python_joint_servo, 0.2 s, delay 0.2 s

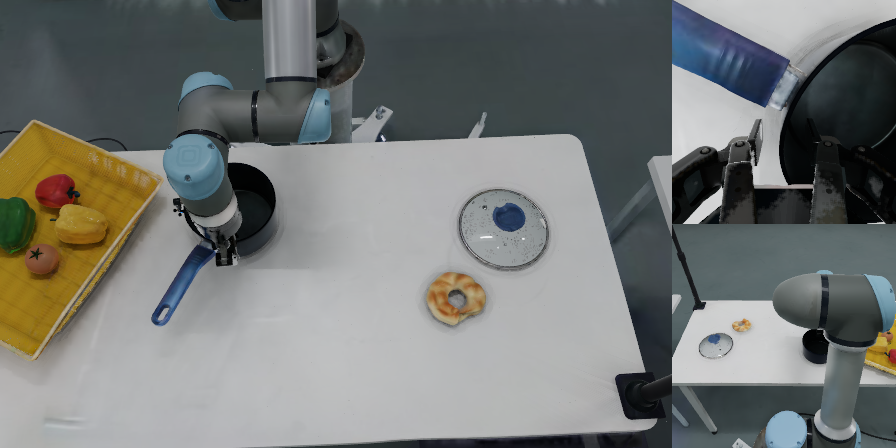R joints 118 -110 -105 -58 90 84, 547 142 66, -5 -3 -100, -82 -56 6, 40. Camera 827 523 1000, -39 -22 -89, -48 88 -1
arm.servo_j([2.067, -1.921, -1.841, -1.007, 1.568, 1.465])
arm.gripper.move(0.040)

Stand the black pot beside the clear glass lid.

arm.servo_j([2.067, -1.930, -1.845, -0.999, 1.568, 1.465])
arm.gripper.move(0.000)
